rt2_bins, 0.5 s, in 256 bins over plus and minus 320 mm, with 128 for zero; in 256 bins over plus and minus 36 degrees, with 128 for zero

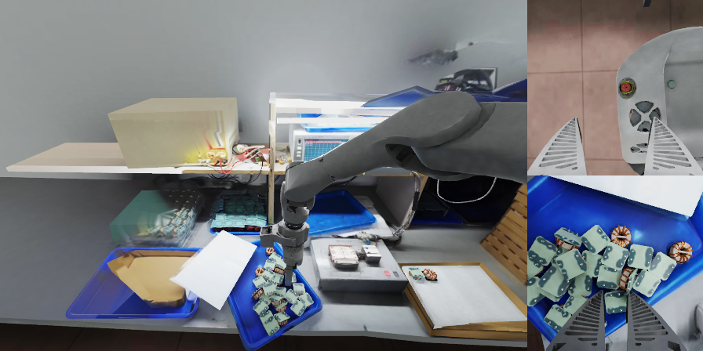R 502 -58 24, 0 0 -100, 99 -14 0, 37. L 88 273 -229, 10 5 -99, -7 -100 -6, 119. Base. Camera 46 25 676, 87 0 -49, 0 -100 0

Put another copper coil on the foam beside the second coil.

0 128 128 136 128 128 129 193 128 128 128 128 128 128 2 128 128 128
